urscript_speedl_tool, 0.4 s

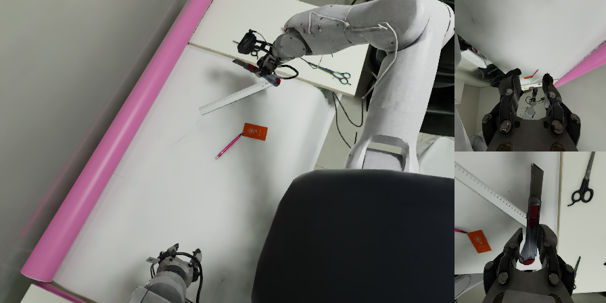R 118 823 650, -36 91 22, 47 -3 88, 29. L -108 753 34, 6 88 47, -89 -16 42, 40. Camera 917, 0 92 38, 100 0 0

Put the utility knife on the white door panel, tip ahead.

speedl(in_tool([-0.061, 0.126, -0.020, 0.05, 0.01, -0.13]), a=5) # right
rq_move(255) # right
speedl(in_tool([0.000, 0.000, 0.000, 0.00, 0.00, 0.00]), a=5) # left
rq_move(170) # left
